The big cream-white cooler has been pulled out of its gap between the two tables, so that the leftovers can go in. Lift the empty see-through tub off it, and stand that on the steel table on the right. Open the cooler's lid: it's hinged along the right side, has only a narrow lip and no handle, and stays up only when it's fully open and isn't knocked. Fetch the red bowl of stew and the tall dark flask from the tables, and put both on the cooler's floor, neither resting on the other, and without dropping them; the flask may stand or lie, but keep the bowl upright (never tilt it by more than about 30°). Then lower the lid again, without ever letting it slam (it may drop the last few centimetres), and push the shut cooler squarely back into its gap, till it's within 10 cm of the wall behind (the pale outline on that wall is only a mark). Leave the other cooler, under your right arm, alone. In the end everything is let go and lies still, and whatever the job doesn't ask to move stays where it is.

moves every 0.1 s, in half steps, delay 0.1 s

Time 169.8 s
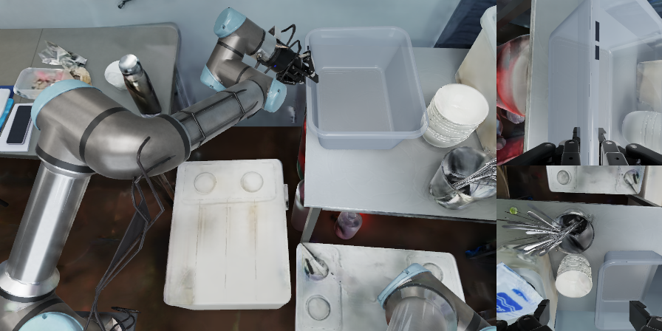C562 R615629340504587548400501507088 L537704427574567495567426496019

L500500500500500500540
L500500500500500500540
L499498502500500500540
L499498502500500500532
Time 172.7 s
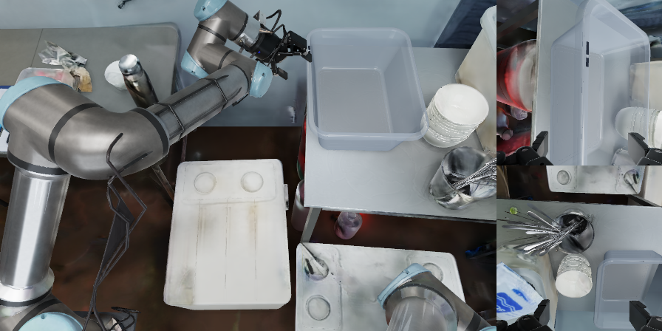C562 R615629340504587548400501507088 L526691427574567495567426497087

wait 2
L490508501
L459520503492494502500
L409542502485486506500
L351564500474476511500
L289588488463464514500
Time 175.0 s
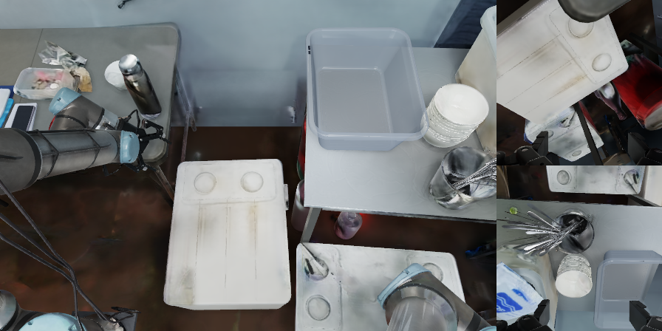C562 R615629340504587548400501507088 L419734377564576487546475585087

L403536328463466502500
L416530339466468503500
L437524368471474502500
L459514410482482501500
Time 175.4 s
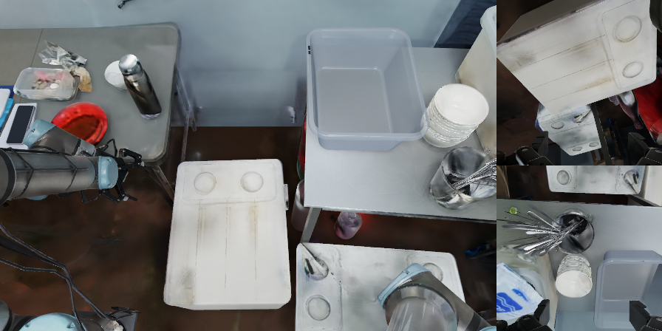C562 R615629340504587548400501507088 L408738357565575485534489593087

L477508446488490501500
L488504472494494500500
L494502487
L498502494
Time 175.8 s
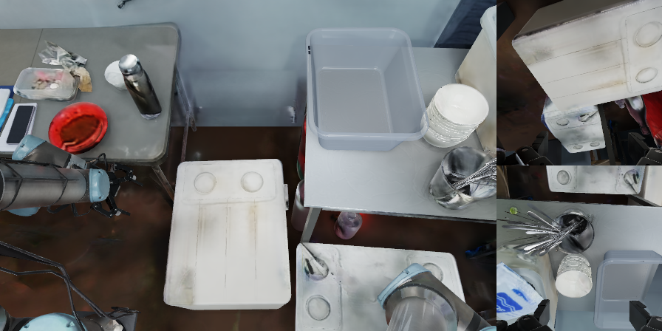C562 R615629340504587548400501507088 L405739351565574485530493595087

hold
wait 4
L498504501498500501500
L499516504491496498500
L496534509480492495500
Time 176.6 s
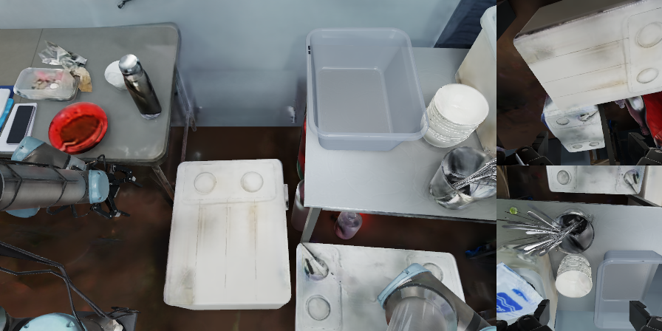C562 R615629340504587548400501507088 L405739350566574484529494595087

L495558514466484491500
L493582519451478489500
L491610519438470484500
L488634518426464481500
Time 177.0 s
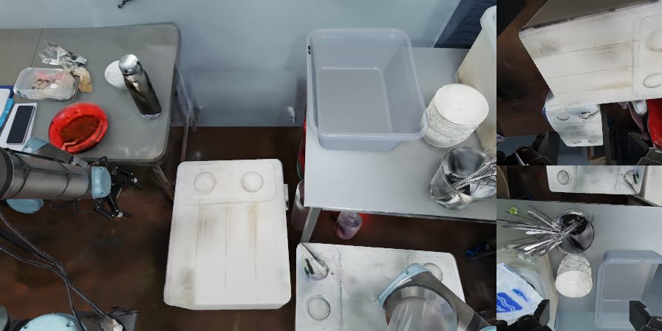C562 R615629340504587548400501507088 L404746352570568478523508597087

L485658514415458478500
L483682507406454476500
L481702497399450474500
L481718484393446473500
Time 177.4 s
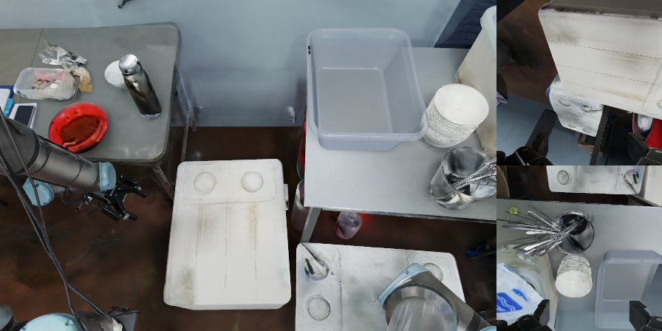C562 R615629340504587548400501507088 L403766354580552470508541591087

L483730469391444474500
L485736452389444475500
L491738436391446474500
L495732422394448475500
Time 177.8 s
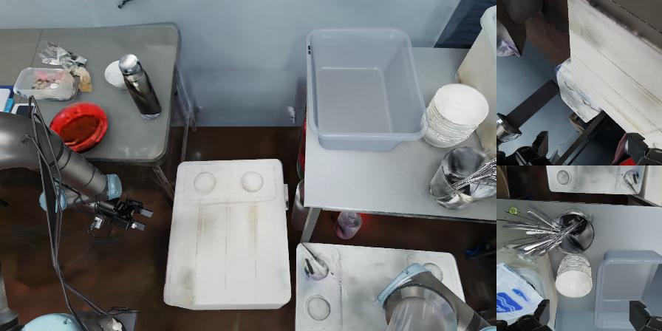C562 R615629340504587548400501507088 L401793350592528472496577564087

L500722411400450476500
L505706405407454478500
L511686404416458480500
L512660409427464483500
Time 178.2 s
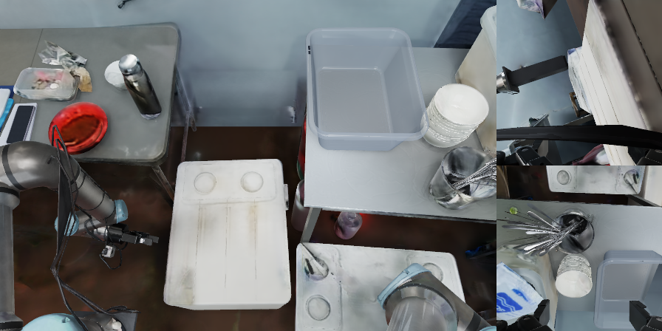C562 R615629340504587548400501507088 L401819340598509484495596527087

L514628422442472485500
L512592439458480489500
L508558461473488493500
L504534478484492496500
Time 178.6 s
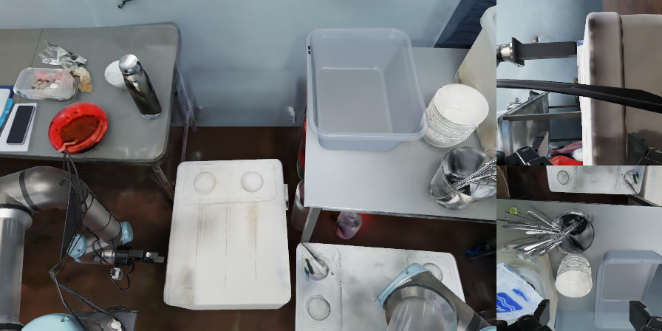C562 R615629340504587548400501507088 L402834331600501494499600504087

L503518489491496498500
L501508496
L499504498
hold
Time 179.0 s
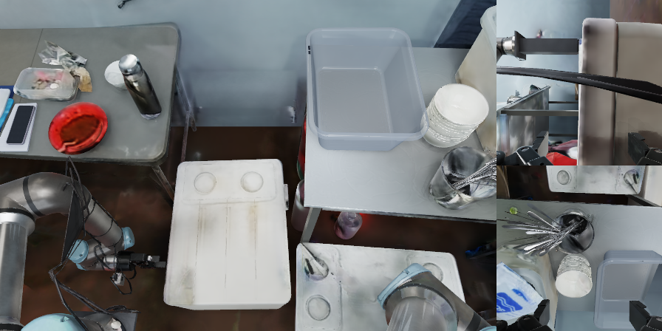C562 R615629340504587548400501507088 L403836329600500495500600500087

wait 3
L502498499
L504498501
L506500500
L506500500
L508500500
L508500500
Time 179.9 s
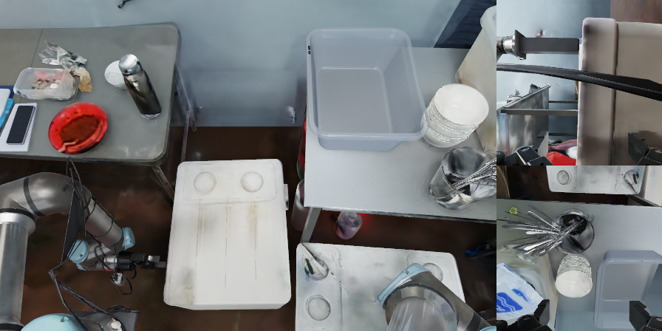C562 R615629340504587548400501507088 L403836329600500495500600500087

L508500500
L508500500
L508500500
L508500498
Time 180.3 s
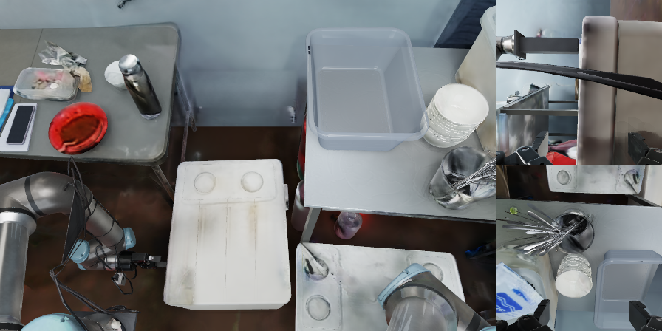C562 R615629340504587548400501507088 L404836329600500495500600500087

L508500498
L508500498
L508500498
L508500500
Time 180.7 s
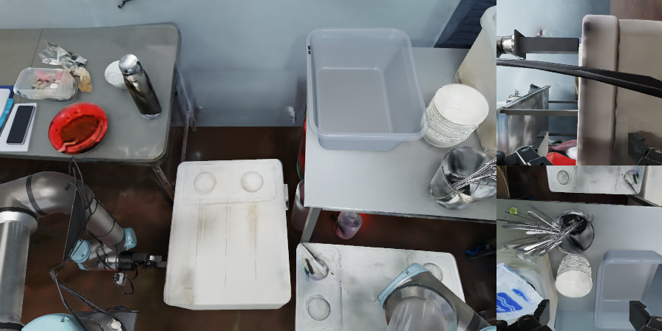C562 R615629340504587548400501507088 L404836329600500495500600500087

L508500500
L508500500
L508500498
L508498498
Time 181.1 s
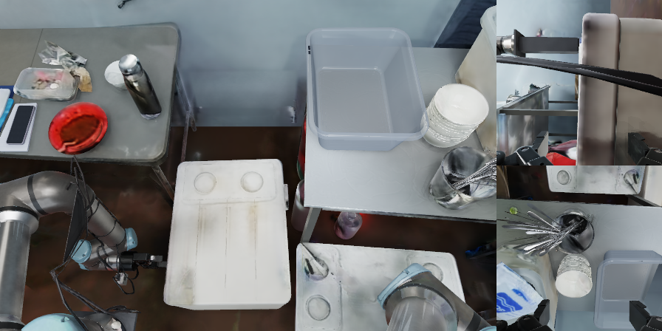C562 R615629340504587548400501507088 L405836329600500495500600500087

L510498497
L508500498
L508500500
L508500500
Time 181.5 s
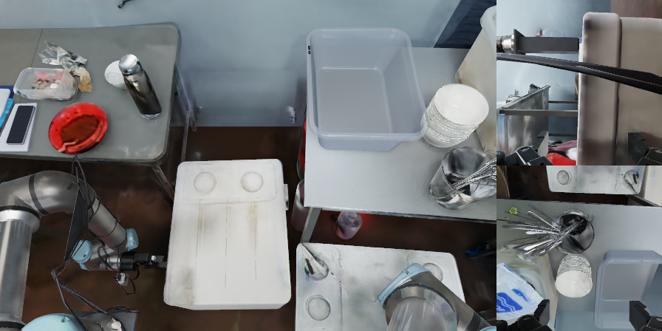C562 R615629340504587548400501507088 L406836329600500495500600500087

L508500500
L508500500
L508500500
L508500500
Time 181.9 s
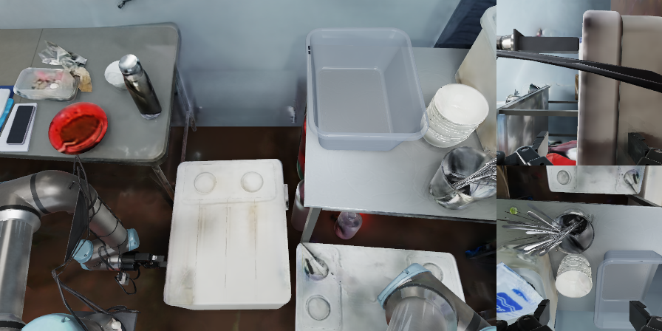C562 R615629340504587548400501507088 L407836329600500495500600500087

L508500498
L508500498
L508500498
L508500498
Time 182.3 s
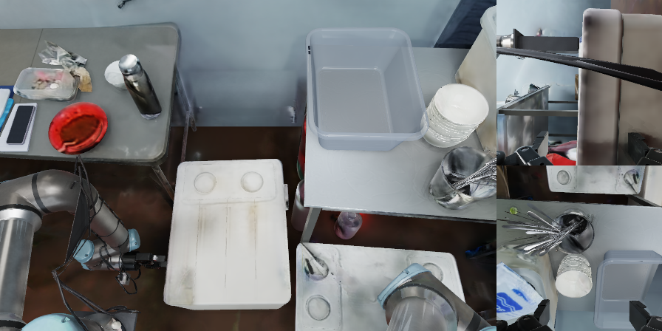C562 R615629340504587548400501507088 L408836329600500495500600500087

L508500500
L500500500
hold
L498500499
L496500499
L494500500
L494500500
L496500501
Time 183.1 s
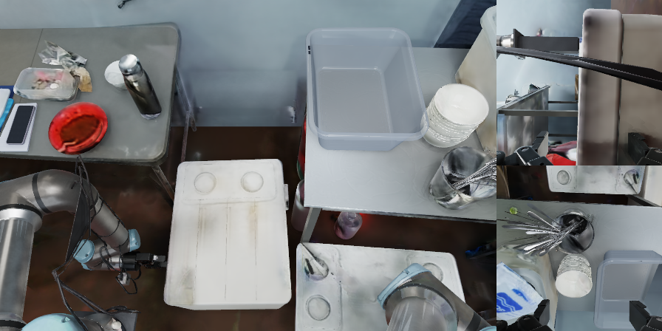C562 R615629340504587548400501507088 L407836329600500495500600500087

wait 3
L501494504
L504486507
L504478507
L504470507
L504466505
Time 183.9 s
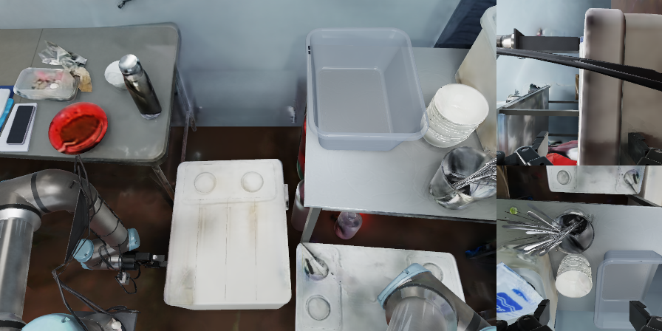C562 R615629340504587548400501507088 L407835330600500495500600500087

L503464503
L507462502
L513458501
L523452502501504502500
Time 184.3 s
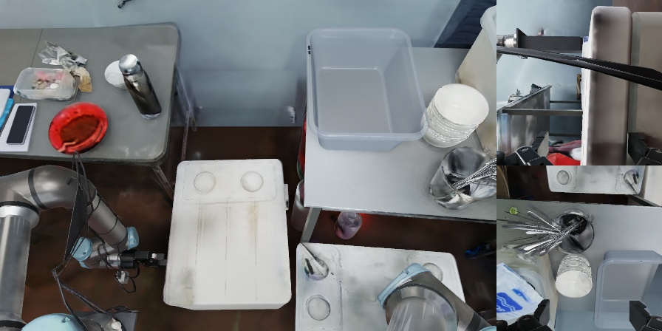C562 R615629340504587548400501507088 L408831330600500495500600500088

L534444501501506504500
L541434499499520511500
L546426495499532519500
L546412494495540528500
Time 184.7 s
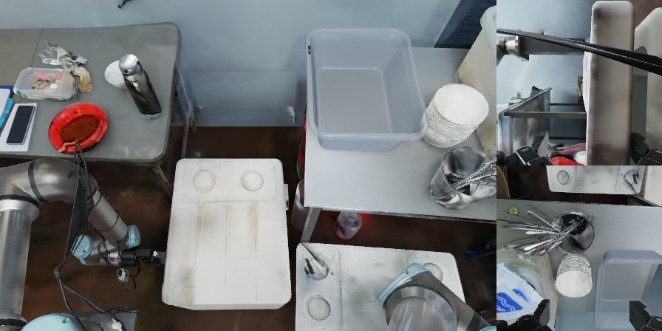C562 R615629340504587548400501507088 L412824330600502491498600500088

L543402492495546535500
L542382493494540545500
L542366493493532552500
L548354495493522558500
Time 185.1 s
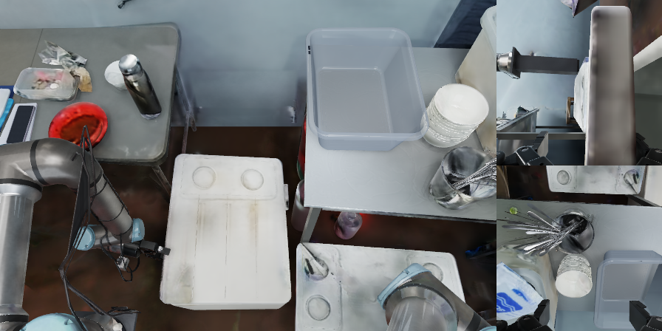C562 R615629340504587548400501507088 L417812329595517473482598499088

L553348496494516562500
L561344496493512564500
L568344498493510564500
L574348498493510564500
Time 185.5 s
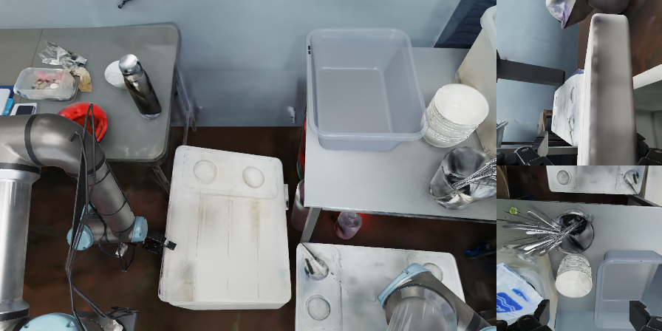C562 R615629340504587548400501507088 L423794329585539465457590498087

L578352497490512563500
L586358497488514563500
L592362495486514562500
L605362496483516559500
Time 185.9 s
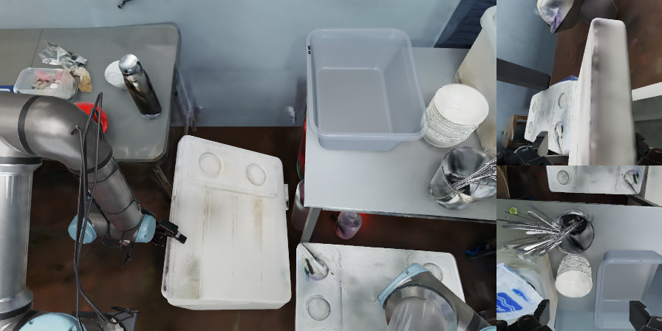C562 R615629340504587548400501507088 L433777328569558458435576497087

L615362495482516557500
L592394495485512542500
L600396495486510541500
L609396497488508541500
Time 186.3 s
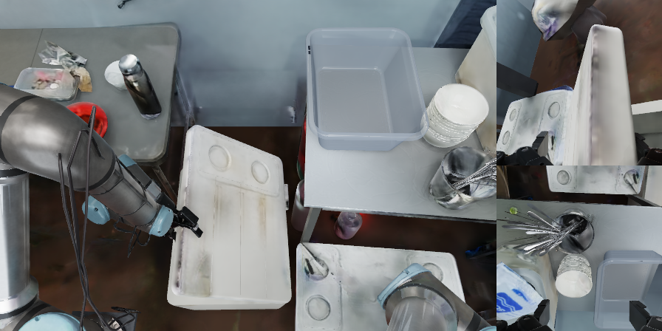C562 R615629340504587548400501507088 L445762328553568449420560497087

L628394498491504544500
L643390498494502547500
L616414499497500536500
L593434497499500527500
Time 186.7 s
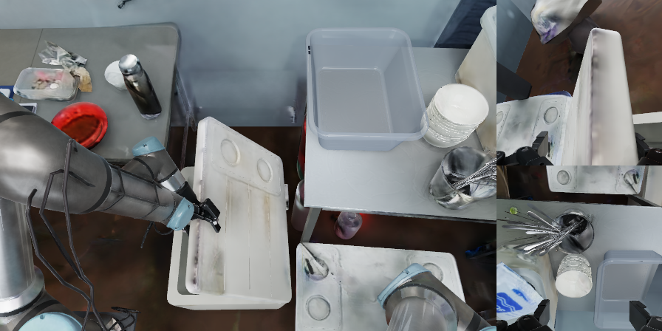C562 R615629340504587548400501507088 L459750328538575445410544496087

L570454499501500518500
L556464499501500512500
L552470500503500510500
L549472499502498508500
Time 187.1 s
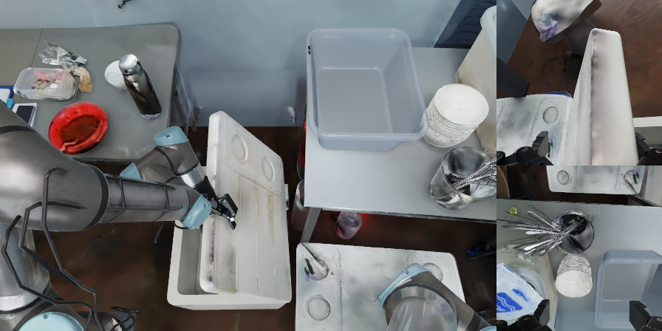C562 R615629340504587548400501507088 L467745328533577446407536496087

L548474499502498508500
L548474499502498508500
L546476500502500508500
L546478500504500507500
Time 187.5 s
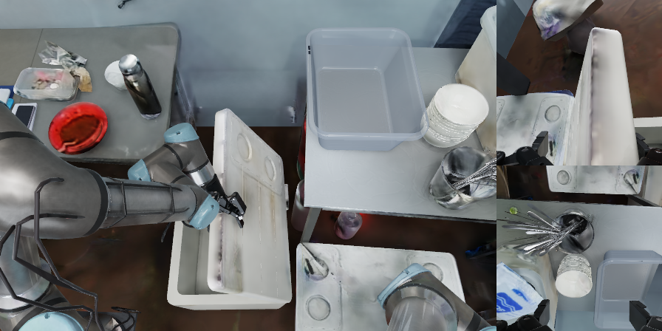C562 R615629340504587548400501507088 L473742328530579447406533496087

L546478500506498507500
L548480501508498506500
L548480501508498506500
L550480501508498506500
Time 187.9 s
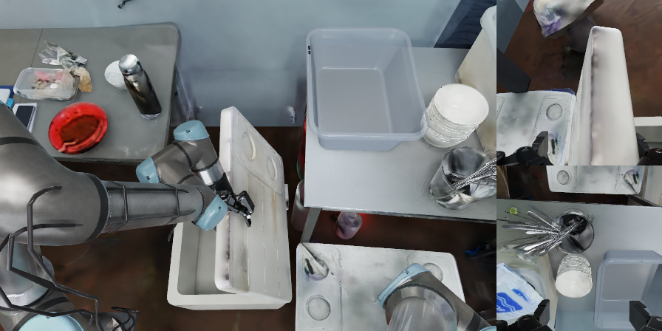C562 R615629340504587548400501507088 L478740328528581449405530496087

L550480501508498506500
L550480501508498508500
L548480501508498506500
L548482501510498506500
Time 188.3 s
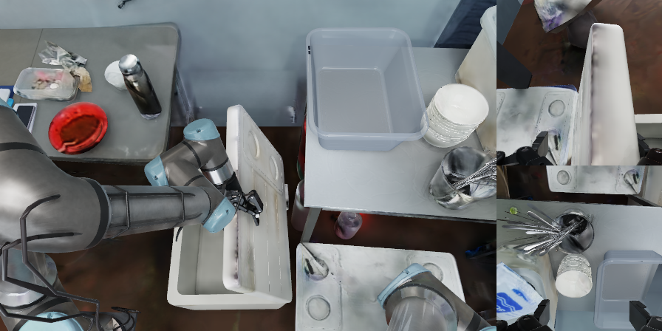C562 R615629340504587548400501507088 L483738328526584451404527496087

L548484501510498506500
L550484501510498506500
L552484500510496508500
L552484500510496508500
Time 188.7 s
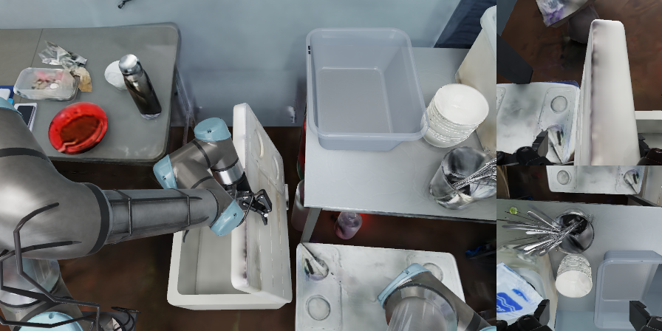C562 R615629340504587548400501507088 L489736328524586455403525496087

L552486500510496508500
L552486500510498508500
L550486501510498506500
L550488501510498506500
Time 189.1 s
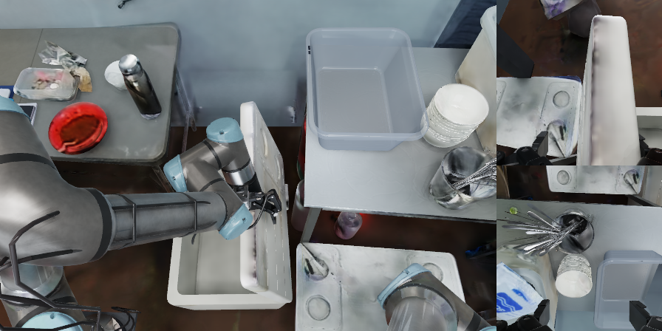C562 R615629340504587548400501507088 L494735328521589459402522495087

L550488501508498506500
L550490501508498508500
L550490501508498508500
L550492501510498508500
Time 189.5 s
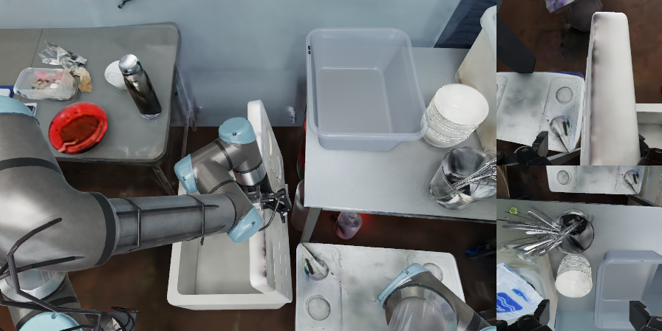C562 R615629340504587548400501507088 L500733329519591462402519495087

L550492501510498508500
L550494501510498508500
L549494499508498508500
L546496500508498508500
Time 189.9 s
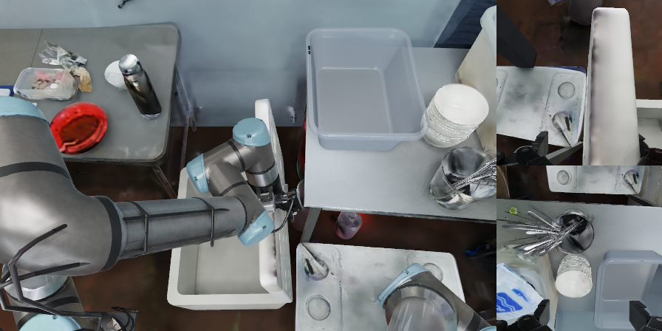C562 R615629340504587548400501507088 L506732329517593466401516495087

L543496498508500508500
L539498500507500509500
L537498498507500509500
L533498499507500509500
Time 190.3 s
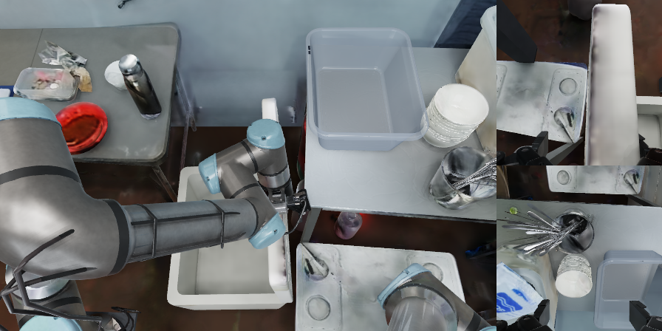C562 R615629340504587548400501507088 L511732329513594469401513495087

L531498498506500507500
L527500499506500507500
L525500499504500505500
L522500498504498505500
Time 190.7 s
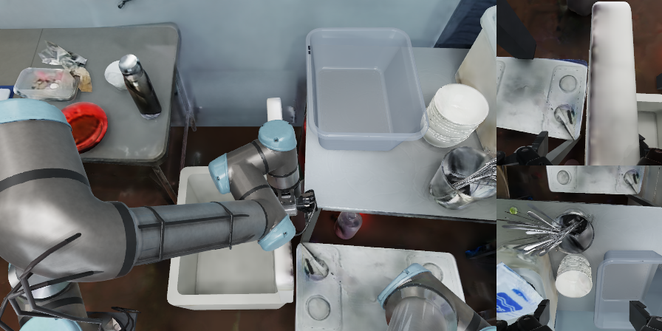C562 R615629340504587548400501507088 L514732329511595472401510496087

L520500499
L518500499503498503500
L516500498
L514500498503500503500
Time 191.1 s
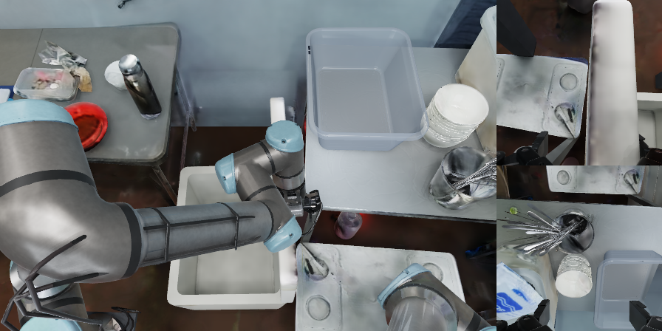C562 R615629340504587548400501507088 L516732329509596473400508495087

L514500498
L512500499
L512500499503500503500
L512500499
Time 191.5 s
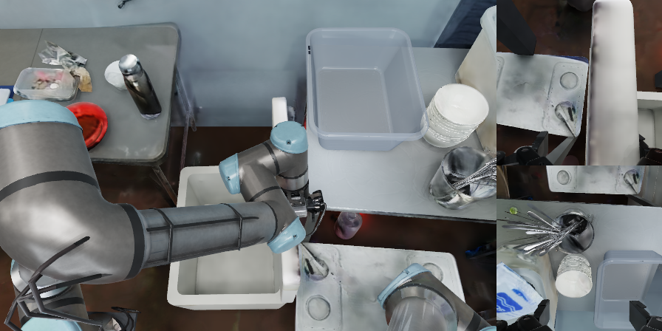C562 R615629340504587548400501507088 L518732329508596474400507495087

L510500499
L510500499
L510500497501500504500
L510500497
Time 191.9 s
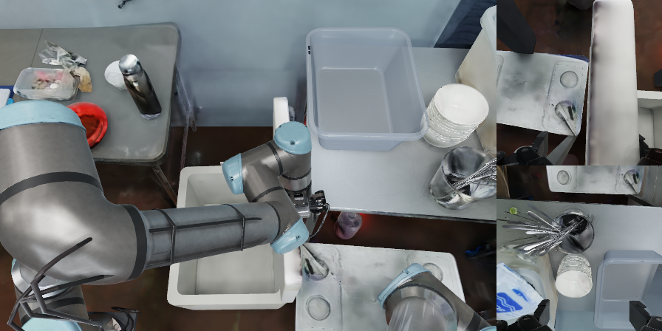C562 R615629340504587548400501507088 L519732329507597475400506495087

L510500497
L510500497
L510500499502500501500
L510500499
